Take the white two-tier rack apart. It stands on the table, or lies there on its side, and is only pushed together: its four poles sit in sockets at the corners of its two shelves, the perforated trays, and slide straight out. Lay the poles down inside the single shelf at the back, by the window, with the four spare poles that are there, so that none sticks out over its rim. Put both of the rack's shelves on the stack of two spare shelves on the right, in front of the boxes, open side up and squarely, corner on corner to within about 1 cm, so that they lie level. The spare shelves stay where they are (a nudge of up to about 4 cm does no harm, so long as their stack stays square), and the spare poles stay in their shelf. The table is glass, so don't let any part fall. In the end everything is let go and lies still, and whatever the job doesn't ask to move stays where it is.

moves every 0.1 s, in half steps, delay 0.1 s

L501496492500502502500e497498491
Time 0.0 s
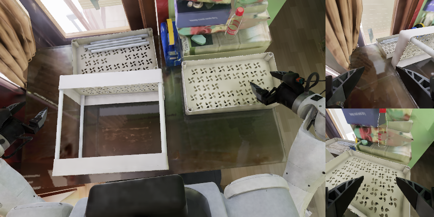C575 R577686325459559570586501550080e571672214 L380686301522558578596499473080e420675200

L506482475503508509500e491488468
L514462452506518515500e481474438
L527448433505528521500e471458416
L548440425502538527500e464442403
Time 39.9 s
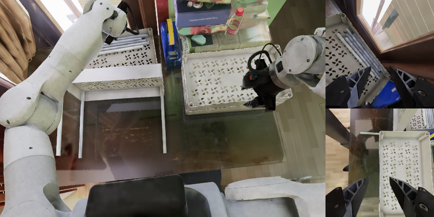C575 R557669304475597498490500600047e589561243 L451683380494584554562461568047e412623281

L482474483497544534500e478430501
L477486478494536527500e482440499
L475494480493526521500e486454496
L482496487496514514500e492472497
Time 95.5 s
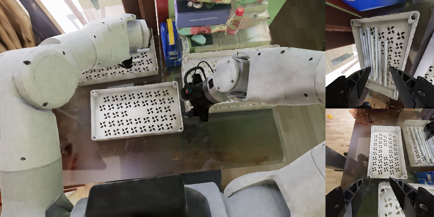C575 R506683299454589497488497599047e569562272 L451696358474592530514534407047e441587285

R412586468e415548592
R401594444496498499500e407566593
R399592421491498503500e408578585
R407582411490498502500e417580568
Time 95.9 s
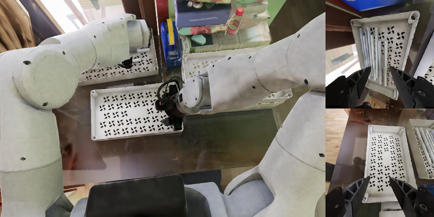C575 R484700291452588498489496599047e553573288 L451696358474592530514534407047e441587285

R426562418491498503500e434572548
R455538438491498503500e457548528
R483518469e482522511
R495506493
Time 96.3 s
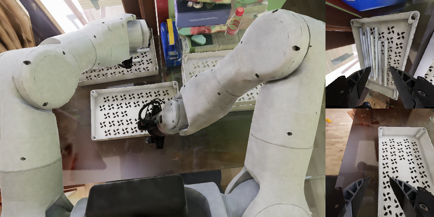C575 R476707281450587494488500599047e544581295 L451696358474592530514534407047e441587285

hold
hold
hold
R498512500500500500477
R498522500500500500477
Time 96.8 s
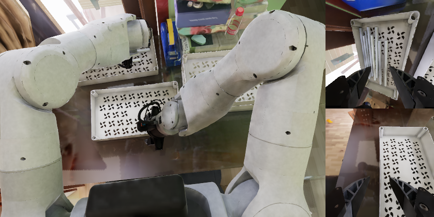C575 R475708281450587494489500599037e543583295 L451696358474592530514534407047e441587285

R500526498500500500488
R502526498
R503524496
R503520496
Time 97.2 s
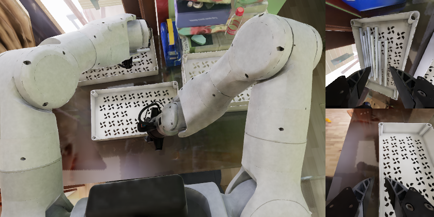C575 R475712281450586495489500599025e542587297 L451696358474592530514534407047e441587285

R502518498
R502516498
R502516498
R502514498
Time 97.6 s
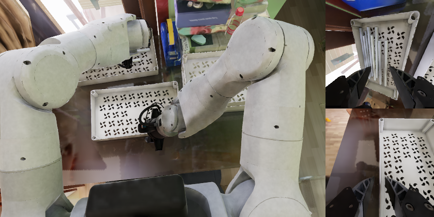C575 R475716281450586495489500599025e540589298 L451696358474592530514534407047e441587285

R504510501e482500501
R502510500e480498499
R502510500
R502508500
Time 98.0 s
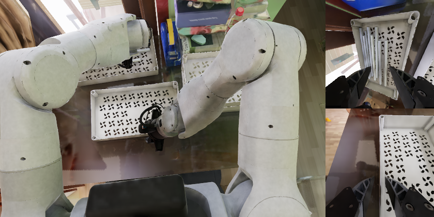C575 R475718281450586494489500599025e538590298 L451696358474592530514534407047e441587285

R504504499500500500474
R502502500500500500474
R502502500500500498488
hold
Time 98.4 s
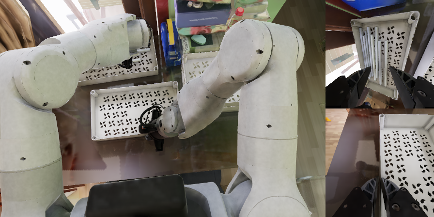C575 R475718281450586495489500599004e538590298 L451696358474592530514534407047e441587285

hold
hold
R502490500
R502478500
R500472500
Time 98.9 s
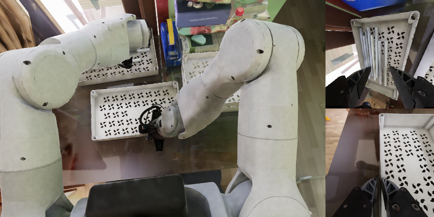C575 R476716280451587494488500599004e538589298 L451696358474592530514534407047e441587285

R497480504
R497492504
R498496502
R498496502
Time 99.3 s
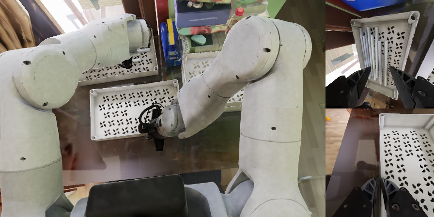C575 R476714281451587495489500599004e539586297 L451696358474592530514534407047e441587285

R498496502
R498496502
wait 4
R500490502500498502496e507492497
R503462509499492506496e520466487
R506424515500484512496e537434471
R513394518502478514496e552410451
